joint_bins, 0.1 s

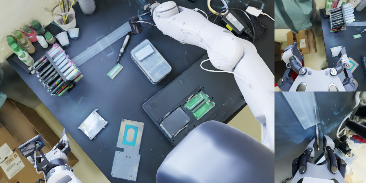R joints -9 -66 -41 -29 -38 -16 15, 640 -398 17, 54 -17 -82, 78 -24 57, 20. L joints 88 -85 -93 -126 79 -6 -65, 457 241 217, 80 -12 -59, -14 -99 1, 121. Camera 221 56 1264, 15 -14 -98, -67 -74 0

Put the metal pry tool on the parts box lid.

127 127 128 130 128 128 127 23 128 128 128 128 128 128 128 255
